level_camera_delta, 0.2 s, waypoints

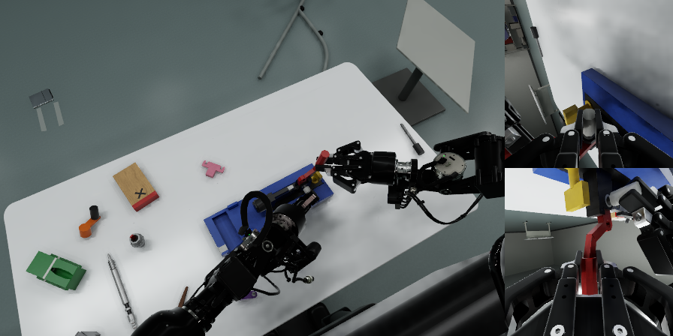R 165 716 367, -93 29 22, -25 -8 -96, 19. L 144 787 313, 50 55 67, -52 81 -27, 16. Camera 847, 0 89 45, 100 0 0

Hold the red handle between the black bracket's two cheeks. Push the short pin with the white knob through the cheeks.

R500500500500500500481 L496500506500500500484
